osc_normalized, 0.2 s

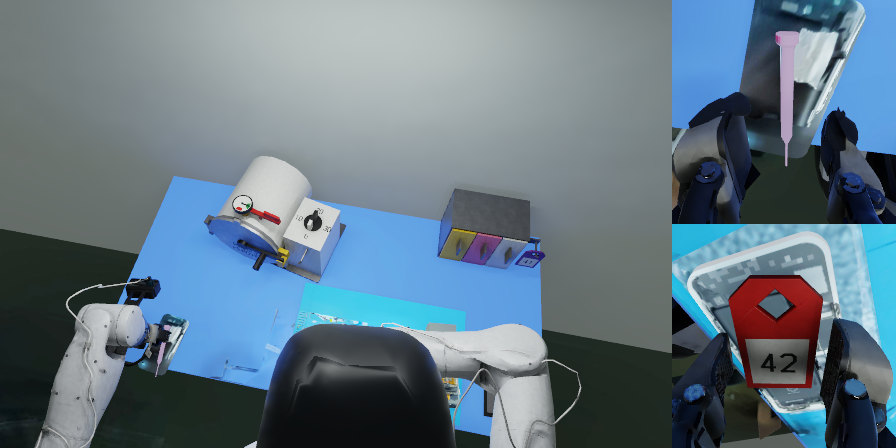R 275 -7 25, 0 0 -100, 87 -50 0, 56. L 341 440 63, 18 0 -98, 1 -100 0, 40. Camera 64 4 1167, 48 2 -87, 5 -100 1

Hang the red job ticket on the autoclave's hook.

[0.000, 0.000, 0.000, 0.000, 0.000, 0.000, 0.29, 0.000, 0.000, 0.000, 0.000, 0.000, 0.000, 0.33]
